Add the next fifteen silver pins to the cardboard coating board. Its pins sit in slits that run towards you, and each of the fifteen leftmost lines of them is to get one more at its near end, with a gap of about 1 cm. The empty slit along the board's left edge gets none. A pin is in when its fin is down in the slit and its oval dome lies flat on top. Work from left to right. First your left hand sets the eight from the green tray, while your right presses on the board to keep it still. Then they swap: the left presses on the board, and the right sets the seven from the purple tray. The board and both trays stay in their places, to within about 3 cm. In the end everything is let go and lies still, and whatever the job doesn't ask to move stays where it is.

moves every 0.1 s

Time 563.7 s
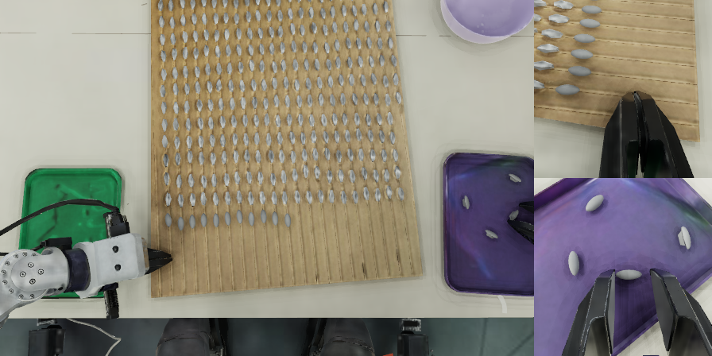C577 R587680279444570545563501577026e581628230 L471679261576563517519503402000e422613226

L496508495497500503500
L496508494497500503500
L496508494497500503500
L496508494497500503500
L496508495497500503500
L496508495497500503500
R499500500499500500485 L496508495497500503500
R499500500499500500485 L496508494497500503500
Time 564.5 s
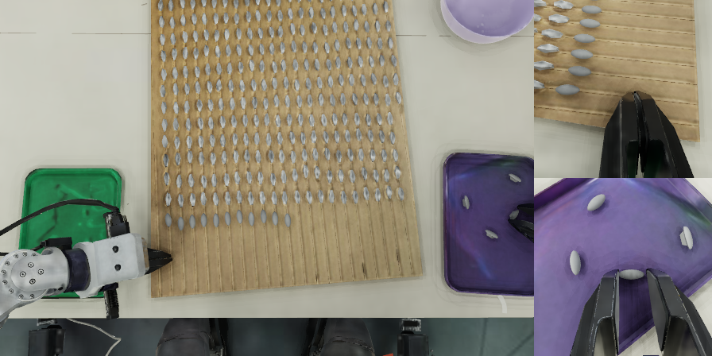C577 R586680279444570544563501578019e581628230 L471679261576563517519503402000e422613226

R499500500499500500491 L496508494497500503500
R501500499500500500494 L496508494497500503500
R501500499500500500494 L496508494497500503500
R501500500500500500494 L496508494497500503500
R501493500500501500504 L496508494497500503500
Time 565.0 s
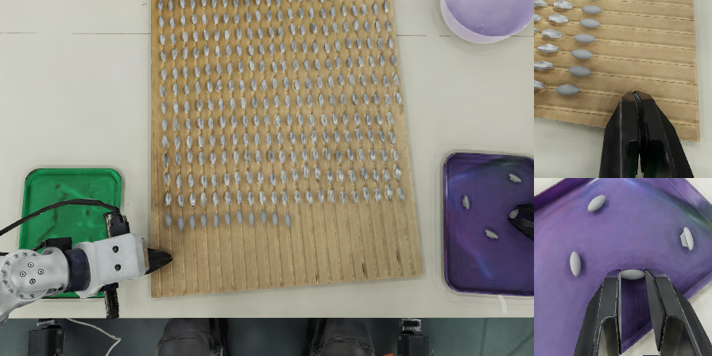C577 R587679279444570544563501578017e581627230 L471679261576563517519503402000e422613226

R500486500 L496508494497500503500
R486485499497495496500 L496508495497500503500
R472488500494490493500 L496508494497500503500
R461494497491486490500 L496508494497500503500
R456500494490486489500 L496508495497500503500
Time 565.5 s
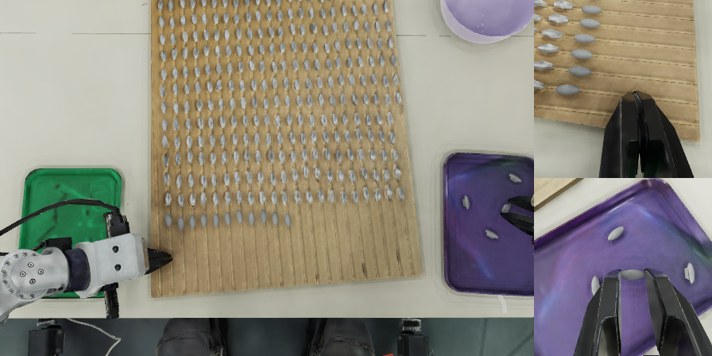C577 R579673279447578535554499584017e585615226 L471679261576563517519503402000e422613226

R467503494493490492500 L496508494497500503500
R468503494494491492500 L496508494497500503500
R465501496495491491500 L496508494497500503500
R466498497495491491500 L496508495497500503500
R465500495495491490500 L496508494497500503500
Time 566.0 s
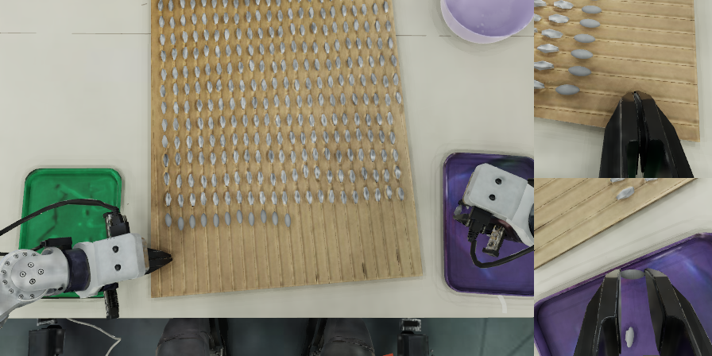C577 R564673278454586521542501591017e584609228 L471679261576563517519503402000e422613226

R463501495496491490500 L496508494497500503500
R461500495496490491500 L496508494497500503500
R461501496496490490500 L496508495497500503500
R461500497497490489500 L496508495497500503500
R461500497498490489500 L496508494497500503500
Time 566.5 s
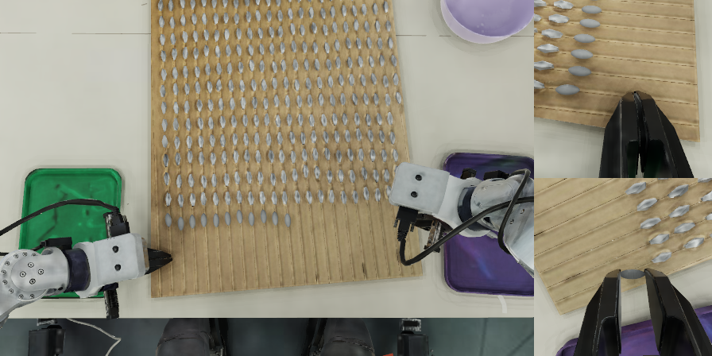C577 R546673277464593510529501596017e581611236 L471679261576563517519503402000e422613226

R463500496498491489500 L496508494497500503500
R463500497498490488500 L496508495497500503500
R465499497499491489500 L496508495497500503500
R466500498500490488500e470511532 L496508494497500503500
R465500498500490488500e464510531 L496508494497500503500
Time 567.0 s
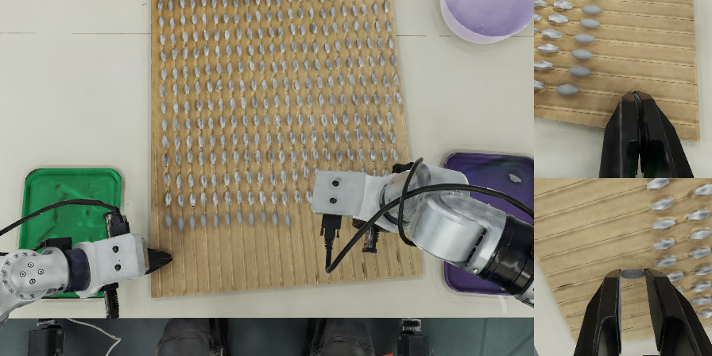C577 R530674275478598501514502599017e570614249 L471679261576563517519503402000e422613226

R467498501501491490500 L496508495497500503500
R469496504502492489500 L496508495497500503500
R473498503502492489500 L496508494497500503500
R473499502502491490500 L496508494497500503500
R480500502503493491500 L496508494497500503500
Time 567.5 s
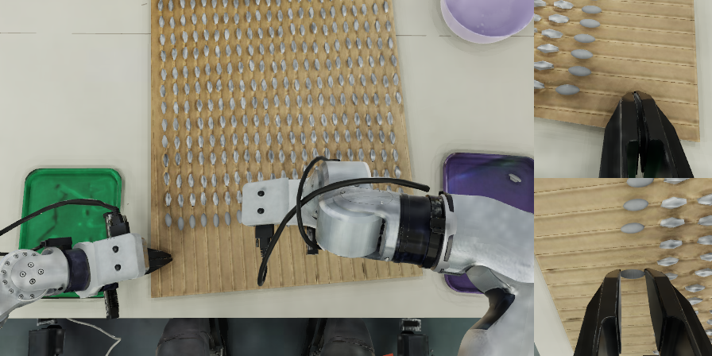C577 R516674275493600499499501600017e554615259 L471679261576563517519503402000e422613226

R482500502503493492500 L496508494497500503500
R485499503503494493500 L496508494497500503500
R487499504502495495500 L496508495497500503500
R489498503502495496500 L496508495497500503500
R491498503502496497500e486490502 L496508494497500503500
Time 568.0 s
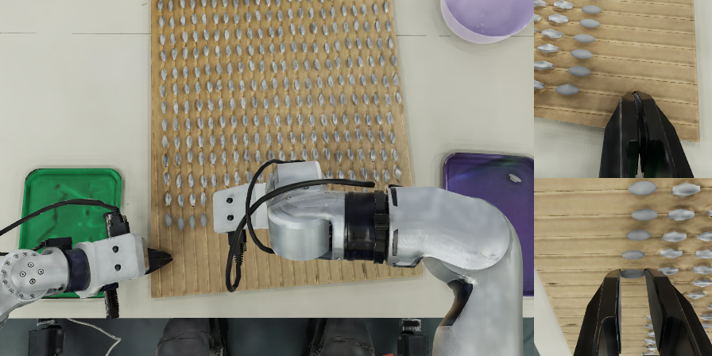C577 R510674275503600500492501600017e544614262 L471679261576563517519503402000e422613226

R495500503503497499500e493492501 L496508494497500503500
R499503500 L496508495497500503500
R501505499 L496508494497500503500
R501503500 L496508494497500503500
L496508494497500503500
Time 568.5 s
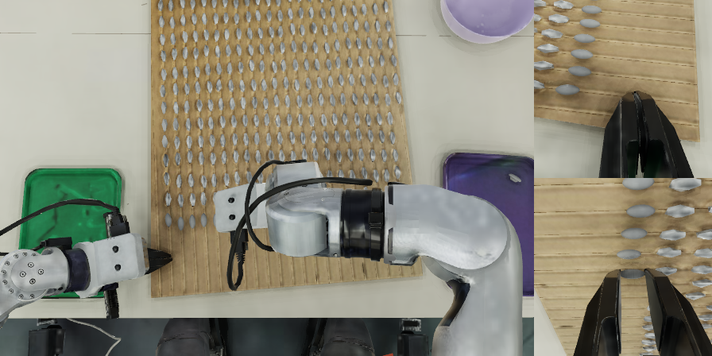C577 R512676276504600501492500600017e543613262 L471679261576563517519503402000e422613226

R497499500 L496508494497500503500
R496498500 L496508495497500503500
R496498500 L496508494497500503500
R496498500 L496508494497500503500
R496498500 L496508494497500503500
R496498500 L496508494497500503500
R496498500 L496508494497500503500
R497498500 L496508495497500503500
R498498500 L496508494497500503500
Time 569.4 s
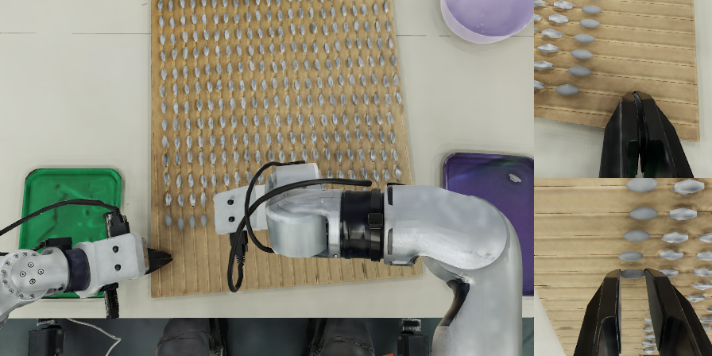C577 R511676275504600500491500600017e543613262 L471679261576563517519503402000e422613226

R498498501 L496508494497500503500
R498498501 L496508494497500503500
R498498501 L496508494497500503500
R498498501 L496508494497500503500
R498498501 L496508495497500503500
R498499501 L496508495497500503500
R498498501 L496508494497500503500
L496508494497500503500
L496508495497500503500
L496508495497500503500
L496508494497500503500
L496508494497500503500
R502503501 L496508494497500503500
R505506501 L496508494497500503500
R507508501500499500500 L496508495497500503500
